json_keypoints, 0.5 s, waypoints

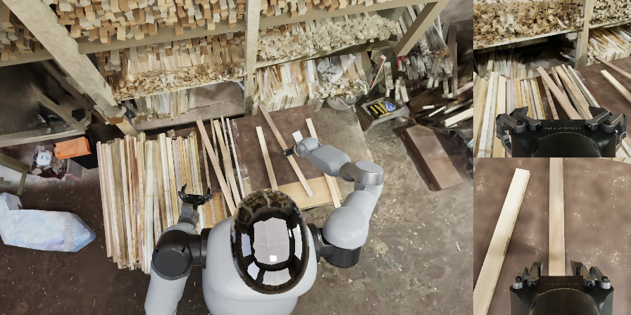R 525 -241 37, 32 13 -94, 38 -93 -1, 48. L 302 226 267, 82 -11 -57, -15 -99 -2, 102. Camera -37 49 1579, 33 0 -94, -5 -100 -1
{"right": {"points": [487.4, -256.9, 150.1, 512.4, -209.4, 37.5, 538.0, -272.2, 37.2]}, "left": {"points": [203.7, 239.3, 335.6, 292.6, 166.0, 266.1, 310.5, 286.5, 268.6]}}

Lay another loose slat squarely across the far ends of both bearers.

{"right": {"points": [487.4, -256.6, 128.1, 512.8, -209.1, 15.5, 538.2, -272.4, 15.2]}, "left": {"points": [203.7, 239.3, 335.6, 292.6, 166.0, 266.0, 310.6, 286.5, 268.7]}}
